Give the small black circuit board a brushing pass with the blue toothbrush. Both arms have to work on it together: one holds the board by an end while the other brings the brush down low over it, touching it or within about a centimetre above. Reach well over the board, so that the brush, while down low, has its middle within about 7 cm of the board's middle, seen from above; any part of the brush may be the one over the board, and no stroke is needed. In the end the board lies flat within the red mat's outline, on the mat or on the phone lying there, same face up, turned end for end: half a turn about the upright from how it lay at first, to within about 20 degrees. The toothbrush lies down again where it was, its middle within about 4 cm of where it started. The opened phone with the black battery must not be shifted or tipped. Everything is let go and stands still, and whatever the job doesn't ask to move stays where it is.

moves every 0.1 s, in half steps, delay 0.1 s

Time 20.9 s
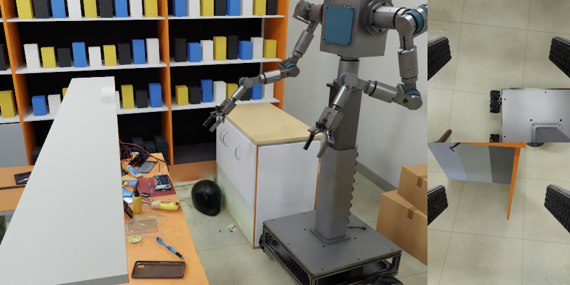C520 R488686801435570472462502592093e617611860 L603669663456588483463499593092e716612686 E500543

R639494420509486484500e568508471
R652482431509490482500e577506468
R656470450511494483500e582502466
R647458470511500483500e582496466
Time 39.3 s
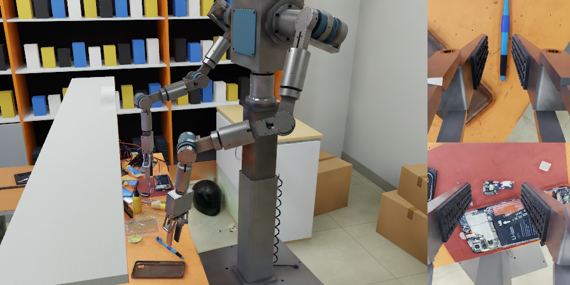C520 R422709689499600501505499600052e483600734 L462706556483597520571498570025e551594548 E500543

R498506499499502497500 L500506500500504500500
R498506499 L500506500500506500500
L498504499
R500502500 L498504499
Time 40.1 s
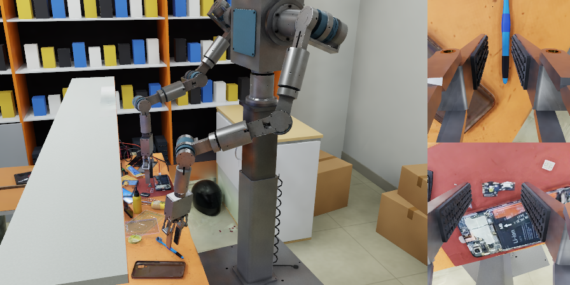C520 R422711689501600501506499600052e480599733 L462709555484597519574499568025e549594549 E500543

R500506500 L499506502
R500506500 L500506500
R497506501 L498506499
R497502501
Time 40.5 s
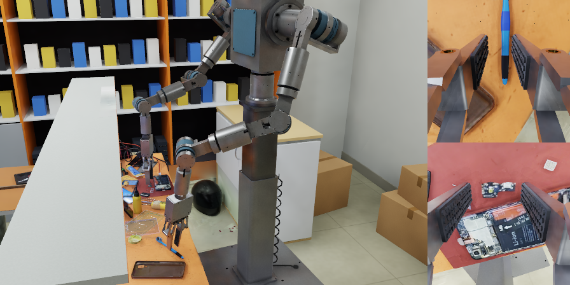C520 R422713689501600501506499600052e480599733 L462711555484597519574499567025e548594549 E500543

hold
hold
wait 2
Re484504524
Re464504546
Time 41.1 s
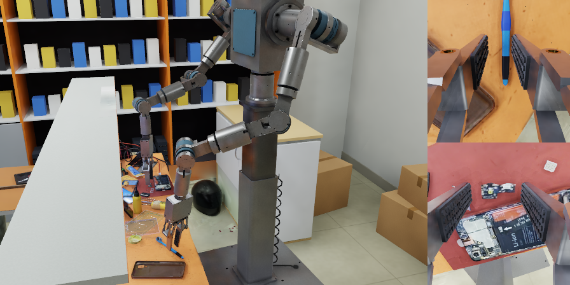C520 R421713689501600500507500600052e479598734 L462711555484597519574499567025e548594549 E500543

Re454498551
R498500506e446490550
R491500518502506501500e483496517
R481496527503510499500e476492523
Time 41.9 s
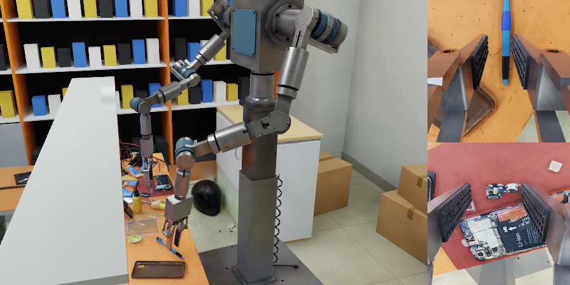C520 R420712689500600500507500600052e471598743 L462711555484597519574499567025e548594549 E500543

R506502500e503500499
R503500503e493498508
R507502503e505502498
Re493498506
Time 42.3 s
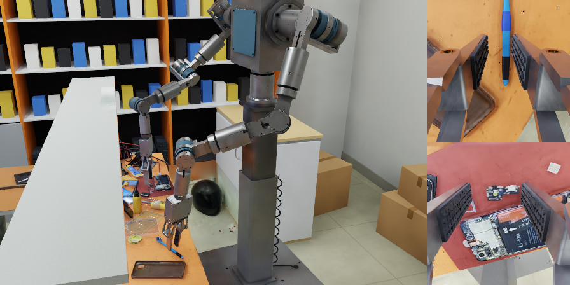C520 R420712689500600500508500600052e470598743 L462711555484597519574499567025e548594549 E500543

R506502500e506500496
Re494496504
R505504504e505502498
Re494498504
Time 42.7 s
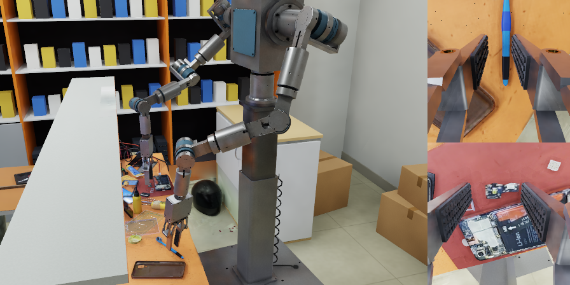C520 R420712689501600500508500600052e470598743 L462711555484597519574499567025e548594549 E500543

R503502503e506502496
Re494498504
R504502501e506502496
Re494498504
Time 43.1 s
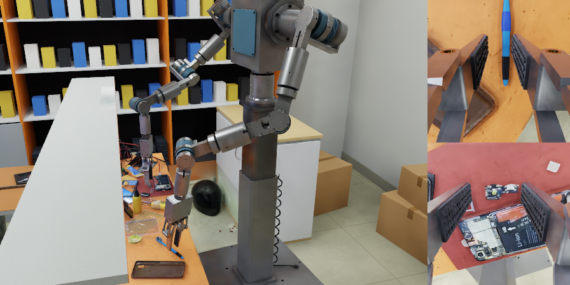C520 R421713688501600500508500600052e470598743 L462711555484597519574499567025e548594549 E500543

Re505502498
Re494498504
Re508502497
Re494498504
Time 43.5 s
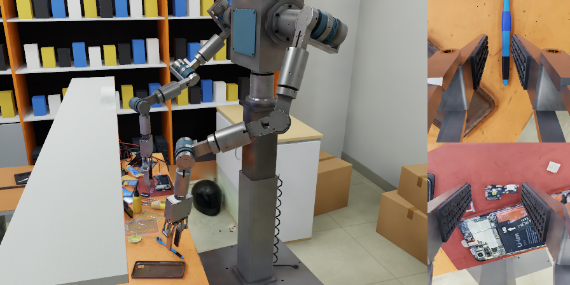C520 R421713688501600500508500600052e470598743 L462711555484597519574499567025e548594549 E500543

R504502506e505502498
Re493498506
Re506500496
R496498499e495496502
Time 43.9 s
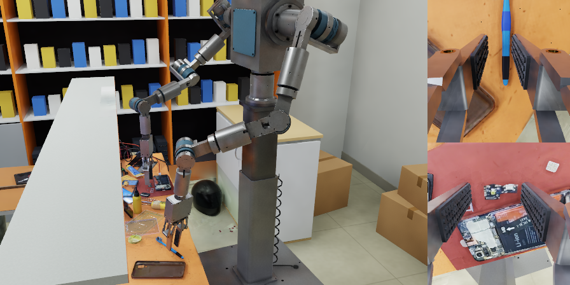C520 R420713689500600500508500600052e470598743 L462711555484597519574499567025e548594549 E500543

Re506500496
Re495498507
Re505502498
R497496501e494498504
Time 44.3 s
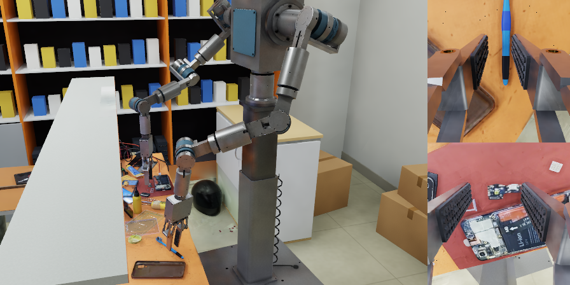C520 R420712689500600500507500600052e470598743 L462711555484597519574499568025e548594549 E500543

R504502501e508502497
Re494496504
R504500501e505502498
Re494498504
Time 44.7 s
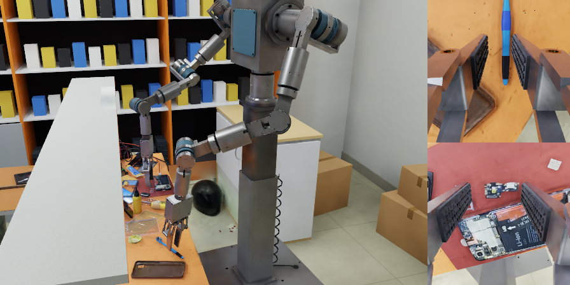C520 R421713689501600500508500600052e471598743 L462711555484597519574499568025e548594549 E500543

R504502501e506502496
Re494496504
Re506500496
R505504504e498500506
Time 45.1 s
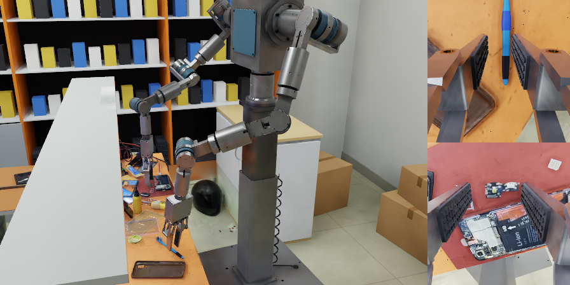C520 R421713689501600500507500600052e471598743 L462711555484597519574499568025e548594549 E500543

Re506500496
R497498503e494496504
R502500501e505502498
R496496499e492496503
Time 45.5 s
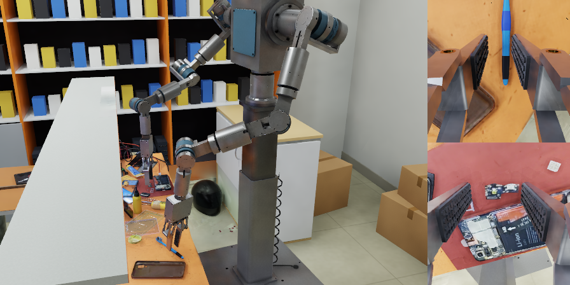C520 R420713689500600500508500600052e470598743 L462711555484597519574499567025e548594549 E500543

R502500501e508502497
R497498503e494498504
R504502501e506502496
Re494498504
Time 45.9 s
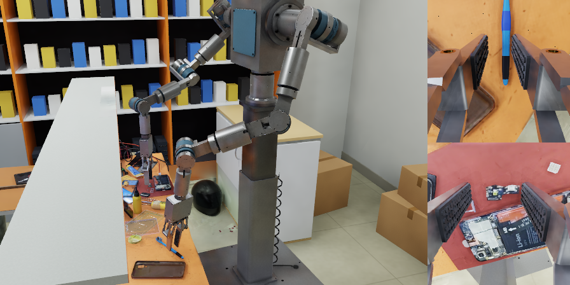C520 R420712689500600500508500600052e470598743 L462711555484597519574499567025e548594549 E500543

Re504500495
Re493498506
R506502502e506502496
R499496497e494498504
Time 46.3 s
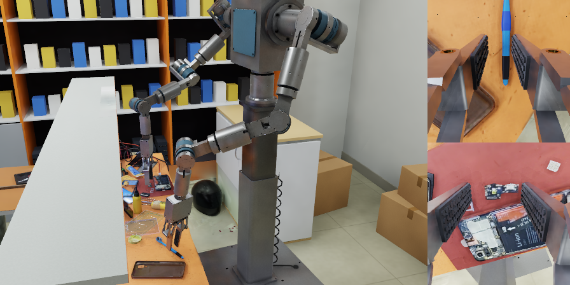C520 R420713689500600500508500600052e470598743 L462711555484597519574499567025e548594549 E500543

R504502501e506502496
Re494498504
R505502504e507502499
Re494498504
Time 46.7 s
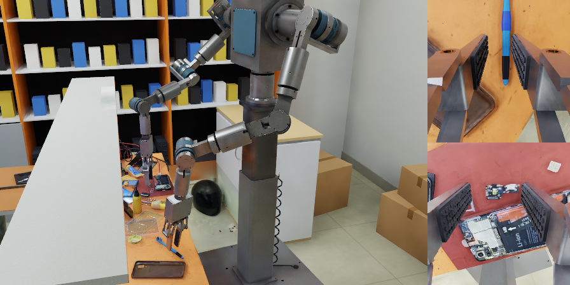C520 R421713688501600500508500600052e470598743 L462711555484597519574499567025e548594549 E500543

Re506500496
R497496497e493496501
hold
R497498503
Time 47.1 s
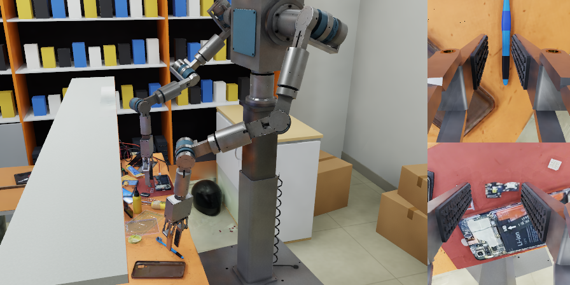C520 R421713689501600500508500600052e471598743 L462711555484597519574499567025e548594549 E500543

hold
hold
hold
hold
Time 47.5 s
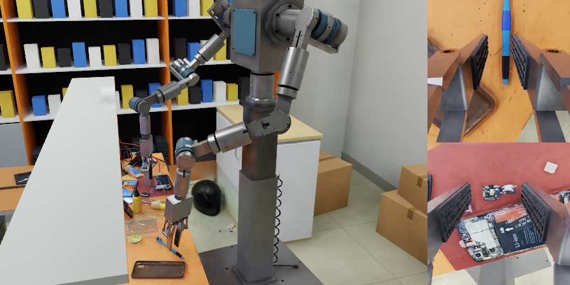C520 R421713689501600500507500600052e470598744 L462711555484597519574499567025e548594549 E500543

hold
hold
hold
R500504500
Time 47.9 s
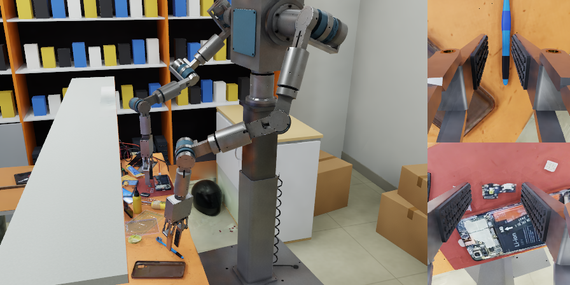C520 R421713689501600500507500600052e470598744 L462711555484597519574499567025e548594549 E500543

R499508502
R499506502
R499506502
R497506501
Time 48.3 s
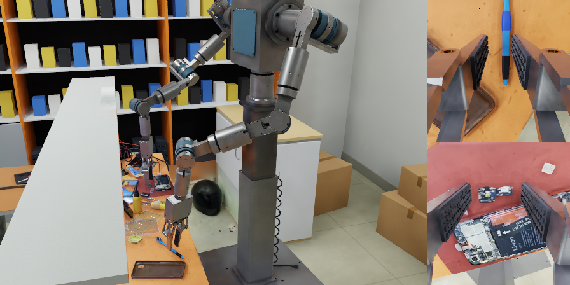C520 R421714690501600501508499600052e470598744 L462711555484597519574499567025e548594549 E500543

R499506502
R500504500
R500504500
R500506500
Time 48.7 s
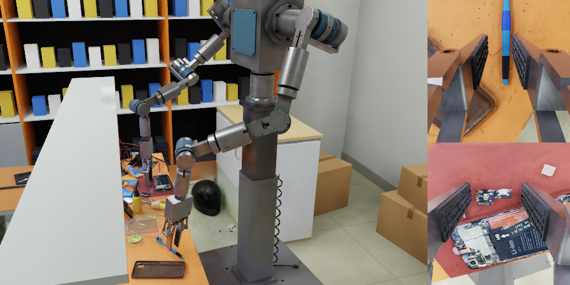C520 R420716691501600501508499600052e470598743 L462711555484597519574499567025e548594549 E500543

R500508500
R500504500
R500504500
R500506500
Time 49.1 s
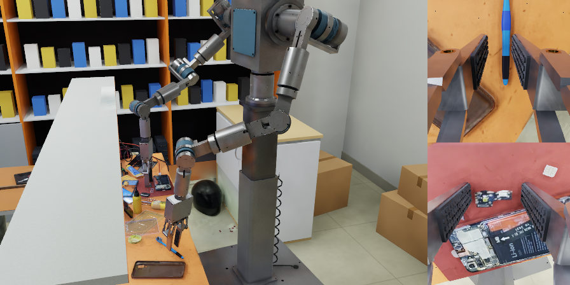C520 R420717691501600501508499600052e470597742 L462711555484597519574499567025e548594549 E500543

R501508498
R501506498
hold
hold
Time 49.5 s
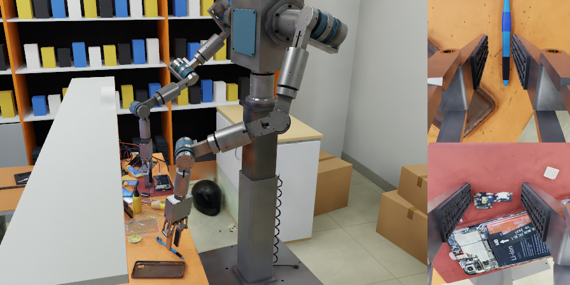C520 R420718691501600501507499600052e469597741 L462711555484597519574499567025e548594549 E500543

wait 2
R498500499500500500492
R498498499500500500492
R499498497500500500485
R501500498500500500485
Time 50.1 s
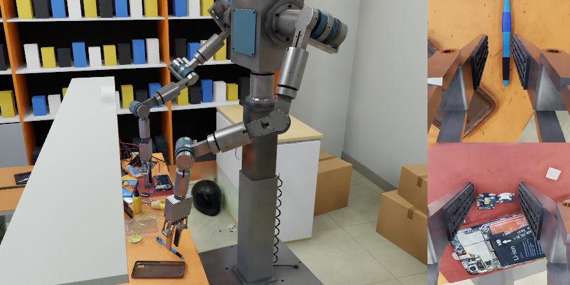C520 R420718690501600500508500600044e469597741 L462711555484597519574499567025e548594549 E500543

R499500502500498500485
R500500500500498500485
R502500501500500500492
R500498500500500500492
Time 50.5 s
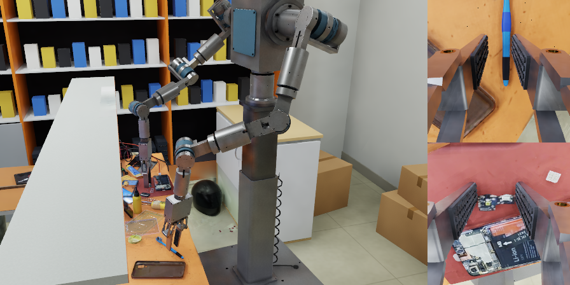C520 R419717690500600500508500600040e469596741 L462711555484597519574499567025e548594549 E500543

R497492503500500500492
R495486502
R489490506
R485498511
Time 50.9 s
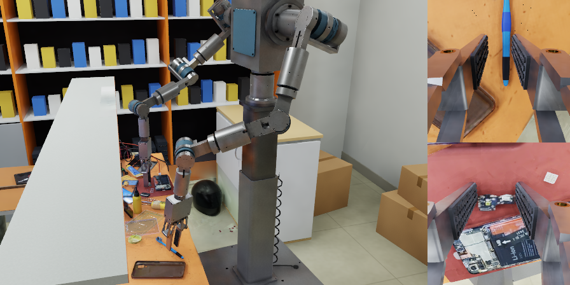C520 R419716690500600500507500600040e469597742 L462711555484597519574499567025e548594549 E500543

R489500506
R491504505
R491506505
R494504504
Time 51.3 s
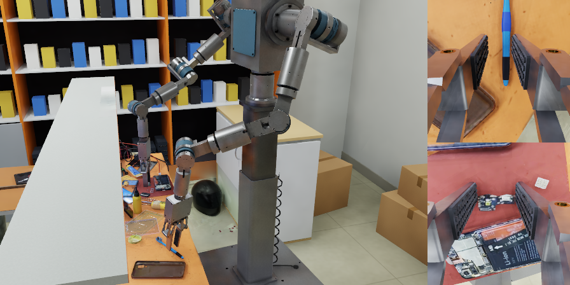C520 R418717693501600501507499600040e468596742 L462711555484597519574499567025e548594549 E500543

R496502500500500500514
R496500499499500502511
R496500499499500502508
R496498499
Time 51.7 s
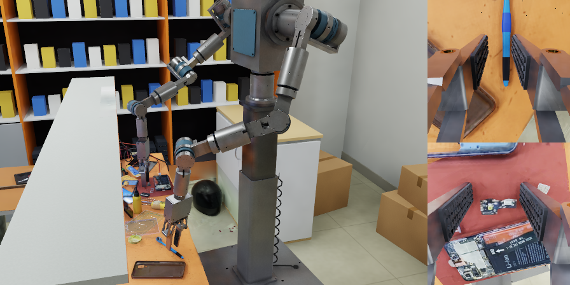C520 R416717692500600500507500600049e467595741 L462711555484597519574499567025e548594549 E500543

hold
hold
R500488500
R500476500
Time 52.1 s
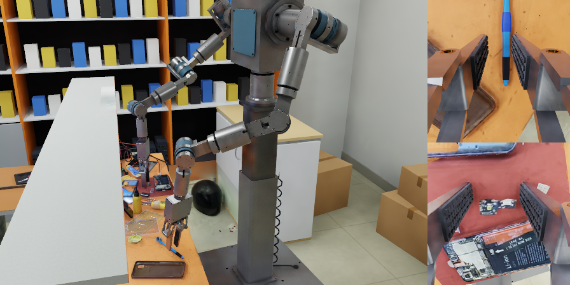C520 R416717692500600500507500600049e468596742 L462711555484597519574499567025e548594549 E500543

R499484502500548500492
R501498503500594500492
R502502501500600500486
R501500498500600500492
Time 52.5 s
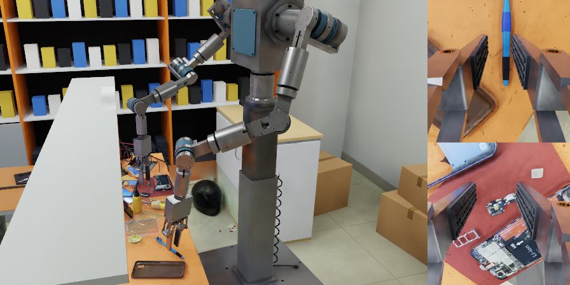C520 R415714693500600500552500585040e468596743 L462711555484597519574499567025e548594549 E500543

R501498498500602500500
R500498500500602500500
R501500496500562500500
R503500493500522500500
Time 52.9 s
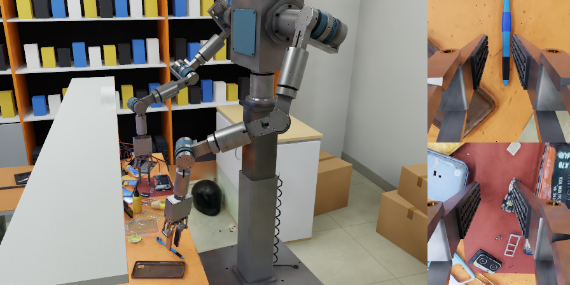C520 R415714693500600500596500527034e470597742 L462711555484597519574499567025e548594549 E500543

R504498491500516500500
R502500494500512500500
R503500493500512500500
R503498493500516500500
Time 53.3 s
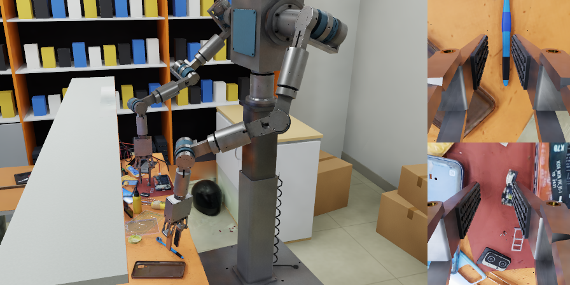C520 R416714692500600500599500515034e470597740 L462711555484597519574499567025e548594549 E500543

R503498493500516500500
R504500495500510500500
R503500493500510500500
R503498493500516500500
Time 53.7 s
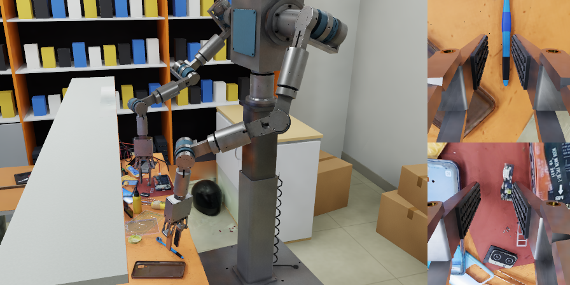C520 R417714691500600500600500504034e471597739 L462711555484597519574499567025e548594549 E500543

R504498491500516500500
R504500495500512500500
R501498496
hold
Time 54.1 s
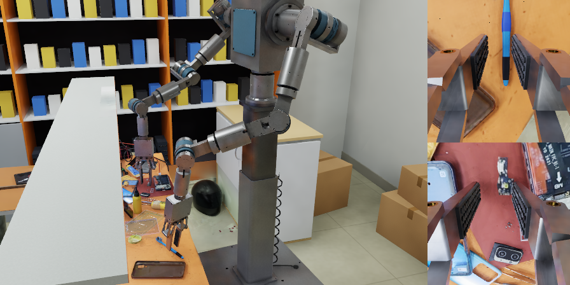C520 R417714689500600500600500494034e471596738 L462711555484597519574499567025e548594549 E500543

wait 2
R501502498 L503502503
R503504499 L504508506
L503506503
R501502498 L504504501
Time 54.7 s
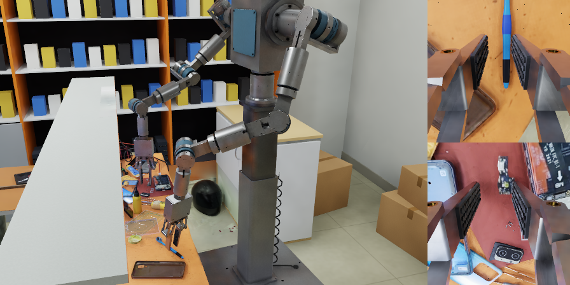C520 R417714689500600500600500494034e471596738 L462711556483597520574499567025e548594549 E500543

R501502498 L504506501
R503502499 L503506503
R503502499 L503506503
R501502498 L501506503
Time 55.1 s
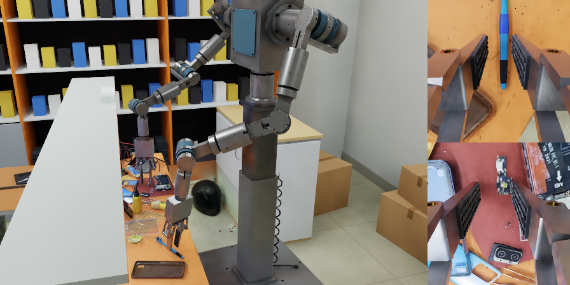C520 R418715689500600500600500493034e471597738 L462712557483597520574499568025e548594550 E500543

R501502498 L501506503
R503502499 L502504501
R503502497 L502504501
R503502499 L502506501
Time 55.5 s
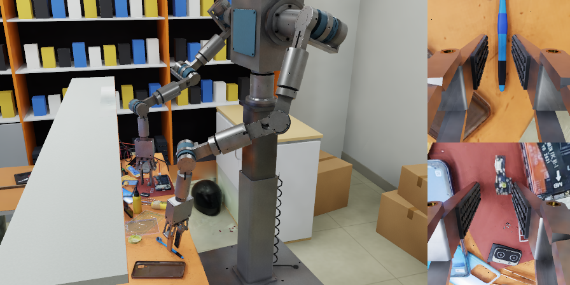C520 R418715689500600500600500493034e471597738 L462713557483597520574499568025e548595550 E500543

R501502498 L500506500
R501502498 L500506500
R503502499500502500500 L500504500
R503502497 L500506500
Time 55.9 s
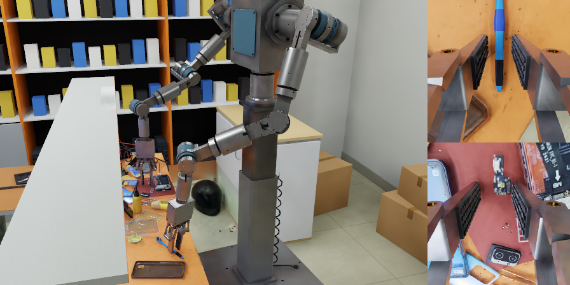C520 R418716689500600500600500493034e472597738 L463716557484597520574499568025e548595551 E500543

L500506500
R503502499 L500504500
hold
hold
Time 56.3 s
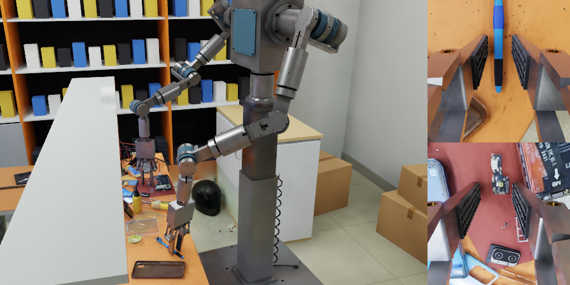C520 R419716689500600500600500492034e472597738 L464717557484597519574499567025e547595552 E500543

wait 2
R498502499
R500506500
R501504498
hold
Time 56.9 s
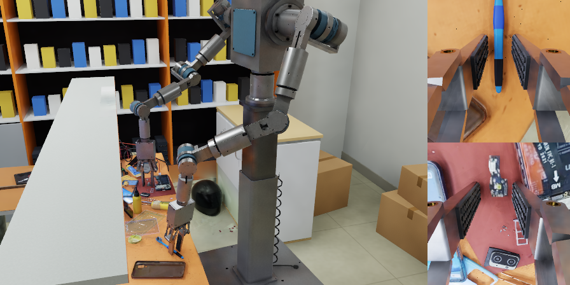C520 R419717689500600500600500492034e472597738 L464717557484597519574499567025e547595552 E500543

R498500499500500500492 L500500500500500500492
R500500500500500500492 L500500500500500500492
R500500500500500500485 L500498500500500500487
R498500499500500500485 L500500500500500500489
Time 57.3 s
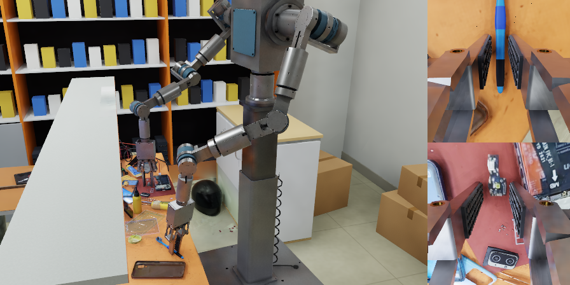C520 R420717689501600500600500493026e472596737 L463717557484597519574499567015e547595552 E500543

R498500499500500500486 L500500500500500500491
R498500499500500500488 L500498500500500500493
R498502499500500500493 L502500501500500500495
R499502497500500500493 L502500501500500500495
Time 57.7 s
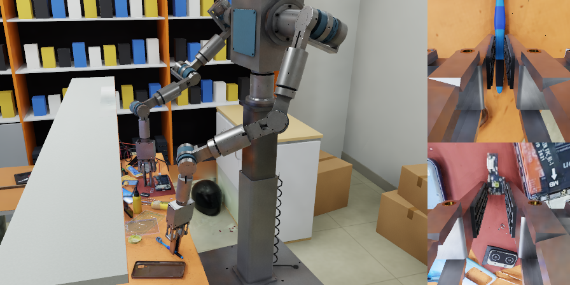C520 R420717688501600500600499493019e472596737 L463717557484597519574499567009e547595552 E500543

R498488499499500502492 L500488500
R496476499 L501476498
R499474502 L501472498
R501474503 L503472499
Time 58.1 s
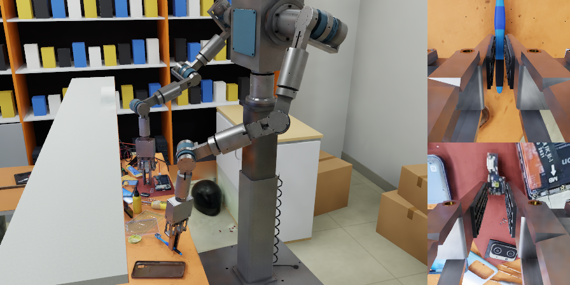C520 R419715688500600500600500493019e472597738 L462714558483597520574499567009e548595551 E500543

R500474500 L503474499
R500474500 L502474501
R499486502 L500484500
hold
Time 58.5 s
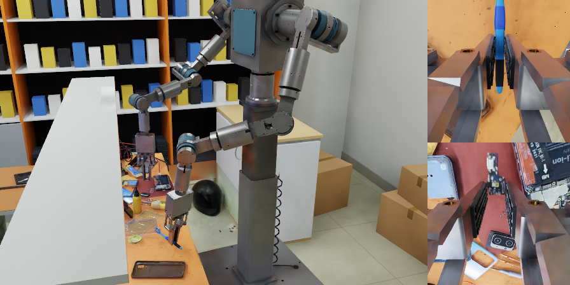C520 R419709688500600500600500493019e473598741 L462708558483597520574499567009e550595549 E500543

hold
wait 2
R505498493500490500490 L500498511
R509498488500480500490 L496496522500502500492
R507498488500478500490 L494496526500504500492
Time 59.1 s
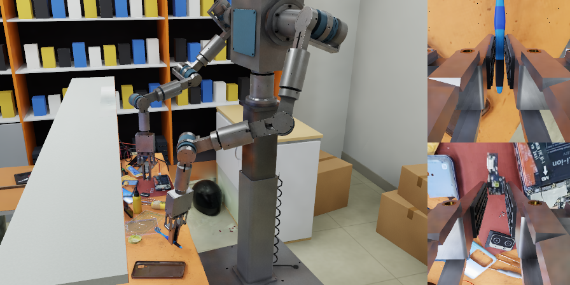C520 R419708688499600500600501497019e473599741 L462707559483597520574499567009e551595549 E500543

R507496488500480500490 L493496528
R509496488501480498490 L494496526500504500492
R509498488501478498490 L494496526
R508498486500478500490 L494496526500504500492
